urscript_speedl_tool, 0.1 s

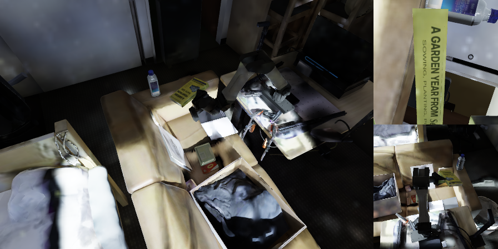R 74 851 844, -57 26 78, -31 -95 9, 26. Camera 877, 0 81 59, 100 0 0

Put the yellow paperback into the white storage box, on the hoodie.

speedl(in_tool([0.066, 0.008, -0.132, 0.07, 0.39, -0.19]), a=5)
rq_move(255)
